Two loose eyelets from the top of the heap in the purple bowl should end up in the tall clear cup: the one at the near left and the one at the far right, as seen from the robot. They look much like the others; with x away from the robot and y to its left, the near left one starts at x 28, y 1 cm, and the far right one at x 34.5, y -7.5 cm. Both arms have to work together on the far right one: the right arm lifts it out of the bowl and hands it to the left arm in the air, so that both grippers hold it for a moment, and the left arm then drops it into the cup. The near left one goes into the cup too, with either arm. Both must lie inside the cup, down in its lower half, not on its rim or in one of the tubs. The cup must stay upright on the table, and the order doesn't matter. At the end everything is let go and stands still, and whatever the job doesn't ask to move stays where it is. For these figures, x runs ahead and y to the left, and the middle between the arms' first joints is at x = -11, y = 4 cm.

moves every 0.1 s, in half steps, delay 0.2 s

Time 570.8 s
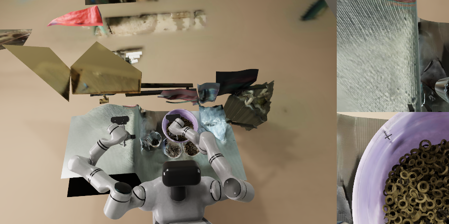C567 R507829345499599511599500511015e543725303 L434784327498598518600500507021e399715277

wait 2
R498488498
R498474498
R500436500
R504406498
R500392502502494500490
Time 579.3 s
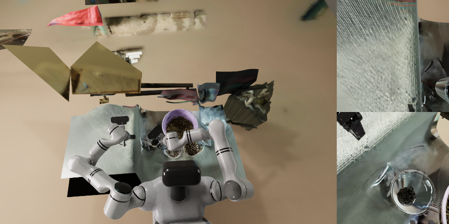C567 R483792322478596519565500576025e552703313 L434784327498598518600500507021e399715277

done
